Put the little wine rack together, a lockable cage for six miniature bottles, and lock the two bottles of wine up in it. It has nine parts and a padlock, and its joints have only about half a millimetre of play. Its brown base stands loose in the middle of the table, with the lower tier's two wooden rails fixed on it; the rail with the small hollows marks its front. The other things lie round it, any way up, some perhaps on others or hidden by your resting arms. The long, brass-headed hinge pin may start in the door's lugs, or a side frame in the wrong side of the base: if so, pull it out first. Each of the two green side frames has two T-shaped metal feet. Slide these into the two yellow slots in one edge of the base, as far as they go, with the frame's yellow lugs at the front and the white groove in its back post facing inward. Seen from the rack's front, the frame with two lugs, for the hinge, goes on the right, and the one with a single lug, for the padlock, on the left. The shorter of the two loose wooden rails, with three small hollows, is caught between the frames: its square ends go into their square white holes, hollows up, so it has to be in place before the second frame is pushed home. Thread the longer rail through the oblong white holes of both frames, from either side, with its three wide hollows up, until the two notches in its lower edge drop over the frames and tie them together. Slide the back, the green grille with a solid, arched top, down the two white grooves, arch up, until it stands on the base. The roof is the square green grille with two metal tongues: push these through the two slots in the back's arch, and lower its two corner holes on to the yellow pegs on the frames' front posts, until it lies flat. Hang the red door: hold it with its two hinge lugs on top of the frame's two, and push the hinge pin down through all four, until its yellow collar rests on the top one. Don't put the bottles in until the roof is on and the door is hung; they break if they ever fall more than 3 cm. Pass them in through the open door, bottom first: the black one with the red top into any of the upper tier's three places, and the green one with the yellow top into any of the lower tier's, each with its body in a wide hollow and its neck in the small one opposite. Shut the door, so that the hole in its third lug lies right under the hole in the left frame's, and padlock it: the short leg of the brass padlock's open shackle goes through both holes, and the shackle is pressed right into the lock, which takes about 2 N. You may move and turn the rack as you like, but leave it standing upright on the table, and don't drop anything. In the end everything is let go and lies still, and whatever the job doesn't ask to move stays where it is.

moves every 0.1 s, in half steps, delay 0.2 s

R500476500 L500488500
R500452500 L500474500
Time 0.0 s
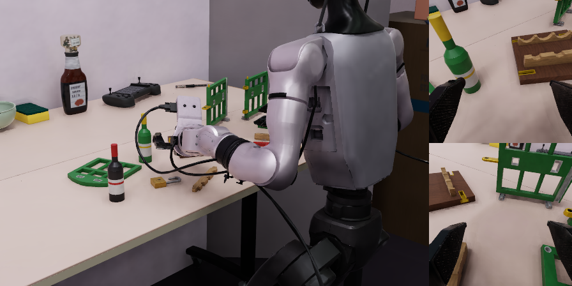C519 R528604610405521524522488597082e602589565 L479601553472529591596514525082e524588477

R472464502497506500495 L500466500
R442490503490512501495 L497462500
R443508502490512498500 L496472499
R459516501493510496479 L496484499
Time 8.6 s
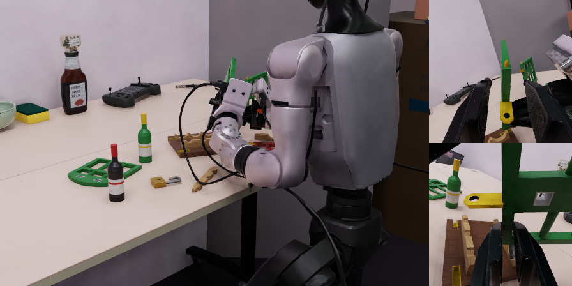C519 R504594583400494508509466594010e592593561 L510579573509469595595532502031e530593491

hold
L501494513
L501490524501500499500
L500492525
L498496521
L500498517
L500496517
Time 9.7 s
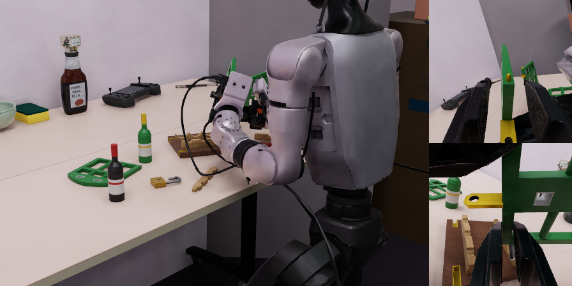C519 R504594583400494508509466594010e592593561 L510576579509468594595532502031e528594495

L499500504
L500500503500500497469
L500500503501500499469
L499500501501500499484
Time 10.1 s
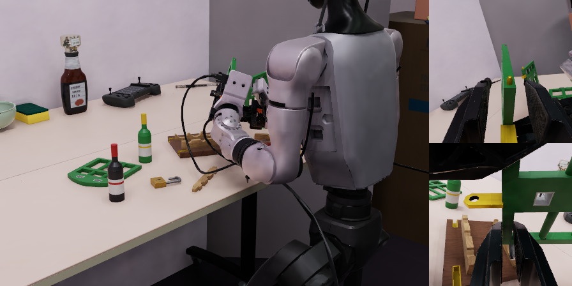C519 R504594583400494508509466594010e592593561 L510576580509468594595532502017e528594496

L497500500500498500491
L497500500500498500491
L497500500500498500491
hold
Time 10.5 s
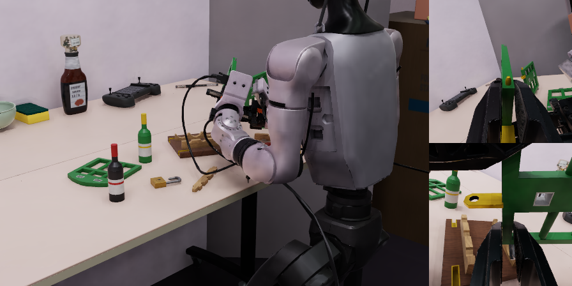C519 R504594583401494508510466594010e592593561 L510576581509468594595531502010e528594497

L500498500
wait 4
R500500500500500500514
R500500503500500500510
R500500503500502500506
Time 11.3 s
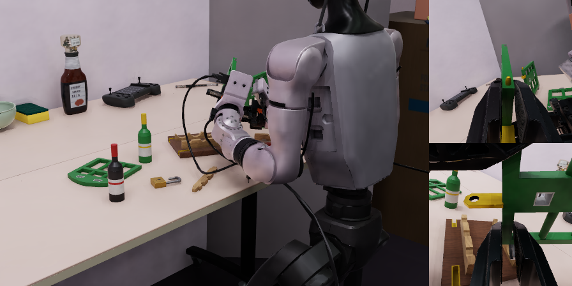C519 R504594583400494507509466594012e592593561 L510576581508468595595531503010e528594496

R500502503 L501496499
R511502503 L501496499
R521504502
R525504500
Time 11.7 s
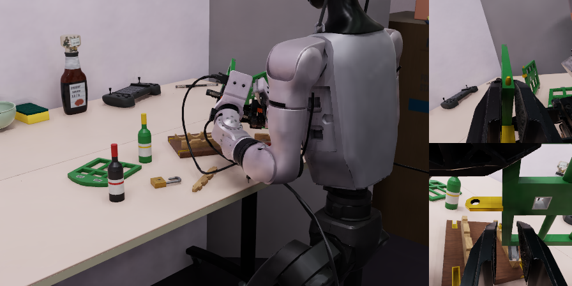C519 R504593583401493508510466594019e593593561 L510576581508469595595531503010e528594496

R525502500
R523500500
R520498500
R518498502
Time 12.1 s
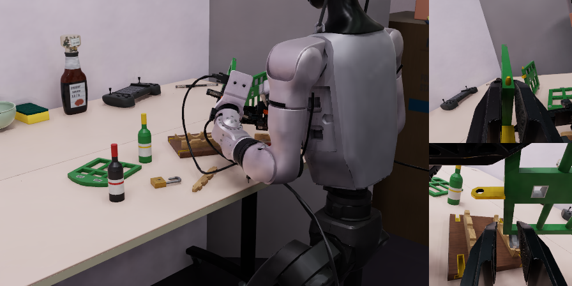C519 R509594583400494508509465593019e596592560 L510576581508468595595532502010e528594497

R518498502
R518500502
R513500502
R508500503
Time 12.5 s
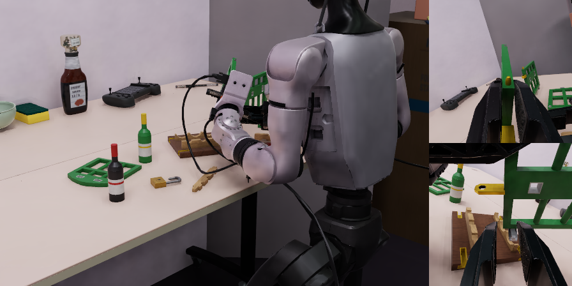C519 R511594582400494508509465593019e598592559 L510576581508468594595532502010e528594497

R506500503
R504500501
hold
R503502503
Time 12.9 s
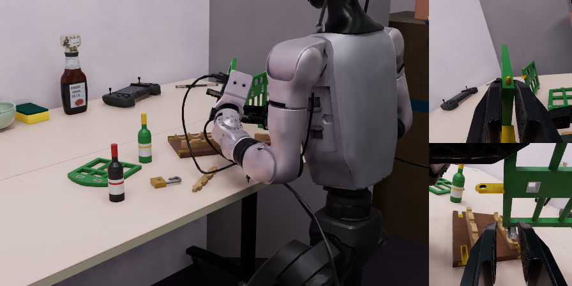C519 R512594582401494508509465593019e599592559 L510576581508468594595532502010e528594497

R503502503
R501502501
hold
hold
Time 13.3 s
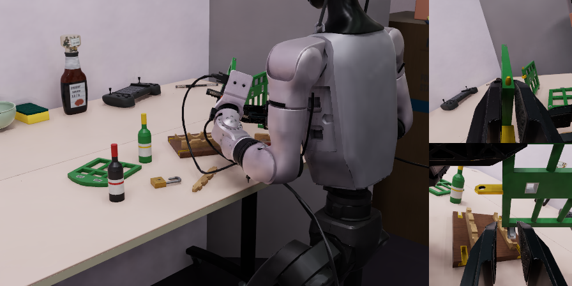C519 R512594583401493508510465593019e599592559 L510576581508468594595532502010e528594496

hold
R499508499496496490500 L473492492493494493491
R496514496492490480500 L444484485487486487491
R494514494489490477500 L432478482486482486491
R494514494488488476500 L428480478485482484491
R494518494488488473500 L424482476486480483491
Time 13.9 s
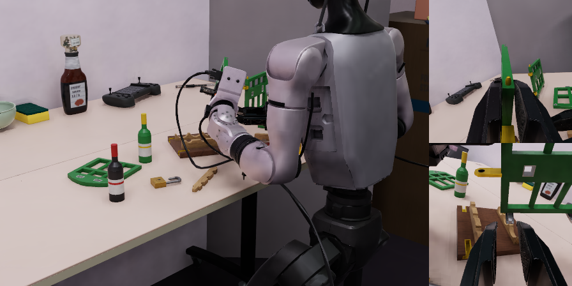C519 R512596582400503504503468595019e600591561 L503574579501474596596527506010e526593495

R494518494489488474500 L423484475486480483491
R494518494489490474508 L421490473486482480491
R494518494489488474508 L420492469486482480491
R496518496489488474500 L421496467486482480491
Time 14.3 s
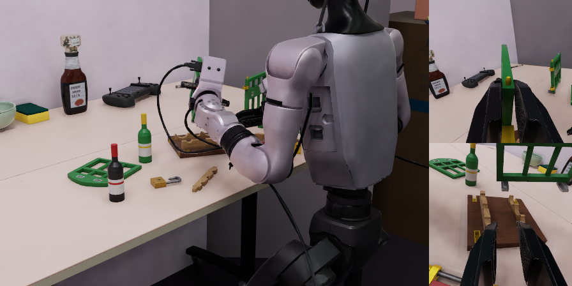C519 R511599581402519496492476597022e598590565 L490571575488482598597518515010e522592494

R497520494488488473500 L426514463486482480491
R496520493488488473500 L431530461489482480491
R496518493489490474500 L440536464490484481491
R499514496493494481500 L457530472492490489491
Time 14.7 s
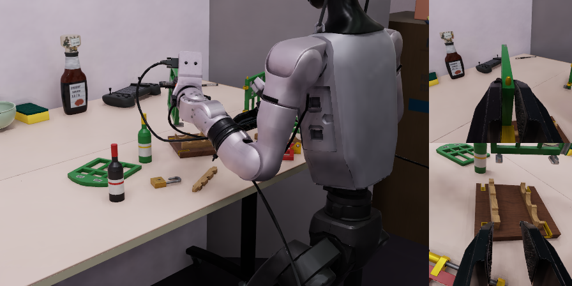C519 R510603580407534487481485597026e596589570 L478572569477491597597508524010e518591493

R500516497493494481500 L473532481493494493491
R499512499493492481500 L483534486494494494491
R497512500493492481500 L486534486496494496491
R499514501493494481500 L487528487497496497491
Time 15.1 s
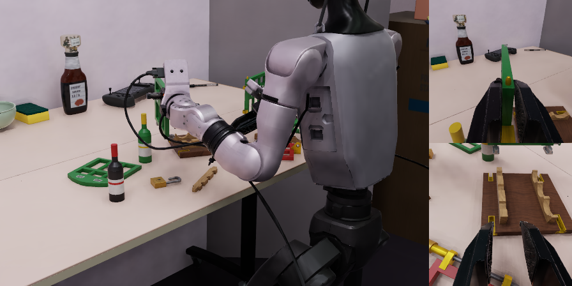C519 R510605579412543481475492596026e592588573 L473578566472497596596502528010e518591491

R499512501496496487500 L490520490
R499506504499498493500 L494516494
R500502506 L499516496
R498498507 L503518497
